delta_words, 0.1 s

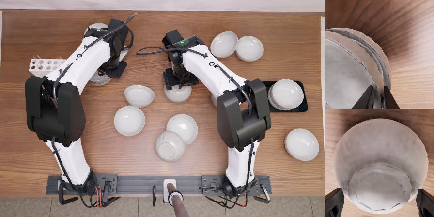R 69 726 308, 0 100 0, 98 0 21, 70. L -201 710 352, -27 96 12, 87 30 -39, 10. Camera 785, 1 96 28, 100 -1 0

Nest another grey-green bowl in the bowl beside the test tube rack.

R down 2 away 3 tipaway 0 open 1 L right 1 down 1 near 1 tipaway 0 close 10
